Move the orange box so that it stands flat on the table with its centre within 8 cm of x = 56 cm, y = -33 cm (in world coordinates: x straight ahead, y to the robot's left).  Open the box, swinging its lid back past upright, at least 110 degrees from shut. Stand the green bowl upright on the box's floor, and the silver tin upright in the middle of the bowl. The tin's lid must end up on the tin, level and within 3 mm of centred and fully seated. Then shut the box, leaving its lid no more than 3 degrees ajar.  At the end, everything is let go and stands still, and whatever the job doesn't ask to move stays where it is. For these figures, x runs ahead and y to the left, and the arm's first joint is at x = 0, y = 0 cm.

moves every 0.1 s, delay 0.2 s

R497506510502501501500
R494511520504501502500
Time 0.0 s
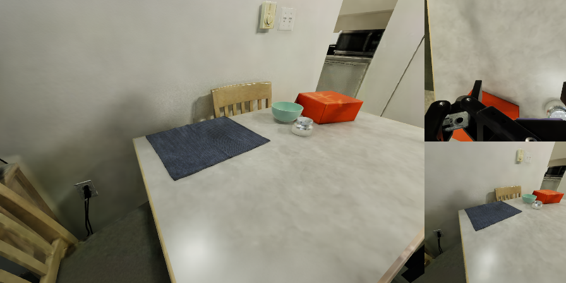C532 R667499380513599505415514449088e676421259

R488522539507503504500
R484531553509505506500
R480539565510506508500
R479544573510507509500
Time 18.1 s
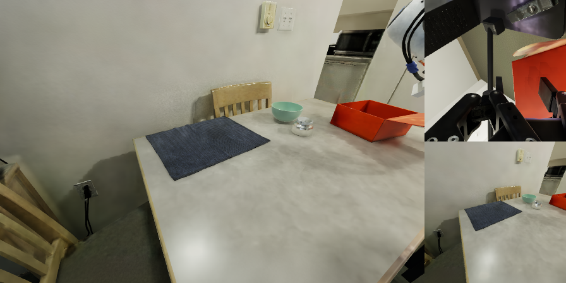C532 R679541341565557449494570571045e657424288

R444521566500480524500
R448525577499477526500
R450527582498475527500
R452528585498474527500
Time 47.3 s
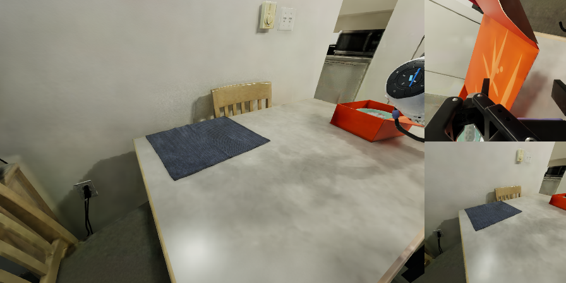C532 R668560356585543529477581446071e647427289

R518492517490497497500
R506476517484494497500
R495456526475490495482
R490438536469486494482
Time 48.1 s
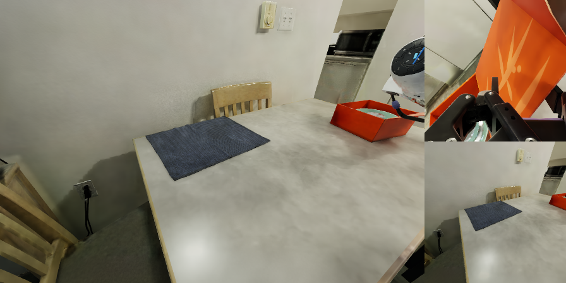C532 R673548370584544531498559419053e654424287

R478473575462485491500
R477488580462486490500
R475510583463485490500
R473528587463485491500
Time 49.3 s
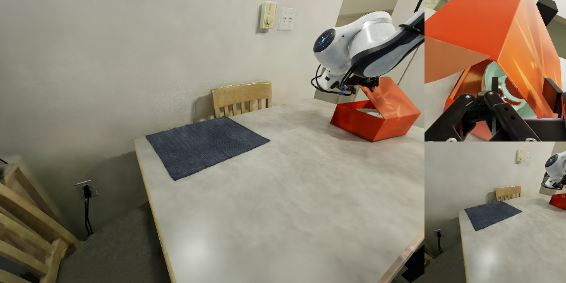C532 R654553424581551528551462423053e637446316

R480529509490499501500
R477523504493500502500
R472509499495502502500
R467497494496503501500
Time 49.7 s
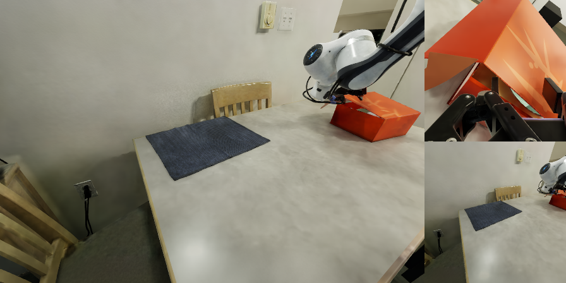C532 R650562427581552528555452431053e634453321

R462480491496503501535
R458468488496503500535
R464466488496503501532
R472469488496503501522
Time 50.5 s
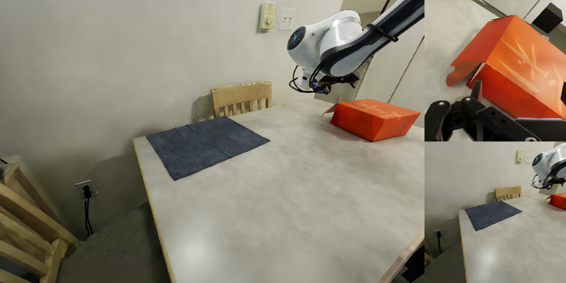C532 R632550425580552529556453432088e630451317

R500506495495504501500
R500506496495503501500
R499505498496502501500
R499504501
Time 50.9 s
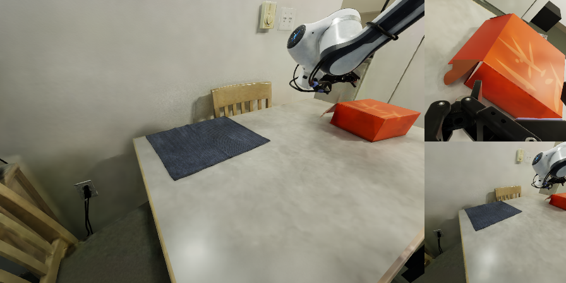C532 R632550423580553527555452432088e630451317

R499504502
R500504502
R500503502
hold
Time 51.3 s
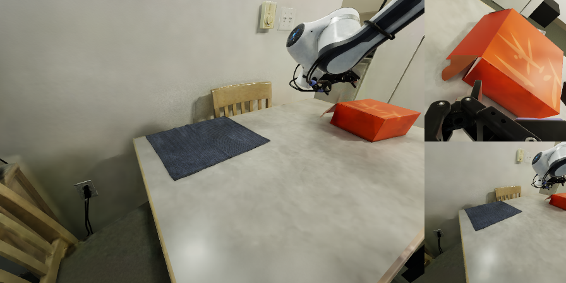C532 R632550423580554525555450432088e630451317

hold
hold
hold
hold
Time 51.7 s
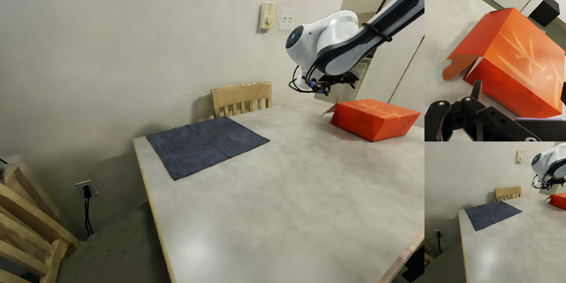C532 R632551423580555524554450432088e630452318

hold
hold
hold
hold
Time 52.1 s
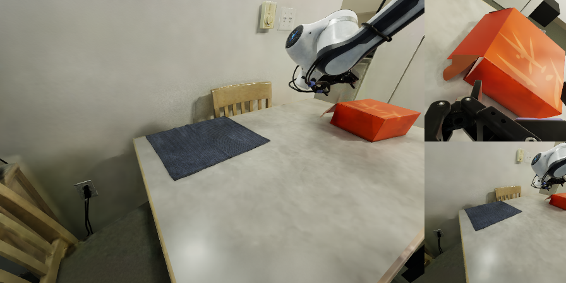C532 R632551423580555524554450432088e630452318

hold
hold
hold
hold
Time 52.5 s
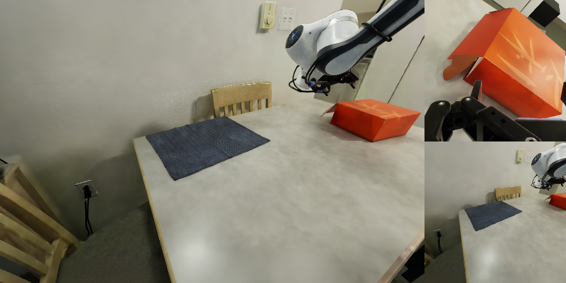C532 R632551423580555524554450432088e630452318

hold
hold
hold
hold
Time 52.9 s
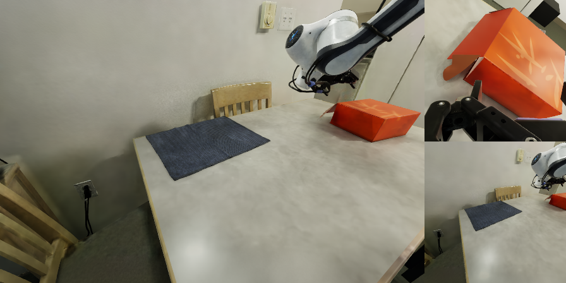C532 R632551423580555524554450432088e630452318

done
